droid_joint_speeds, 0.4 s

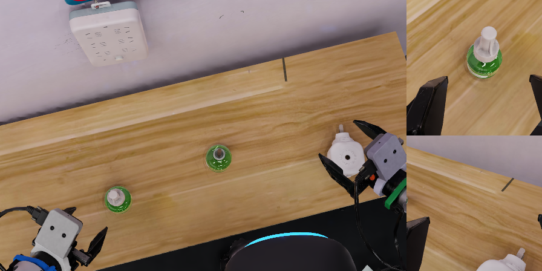R joints -15 -67 61 13 60 -34 14, 280 -170 123, 72 60 -35, 64 -77 -1, 79. L joints 28 50 7 -6 -28 5 -40, 173 249 113, 63 -44 -64, -56 -83 2, 58. Camera 70 68 1067, 24 -1 -97, -6 -100 0

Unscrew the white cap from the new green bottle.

[0.00, 0.00, 0.00, 0.01, 0.00, 0.00, 0.00, 0.01, -0.36, -0.17, -0.31, 0.21, 0.18, 0.03, 0.13, 0.28]
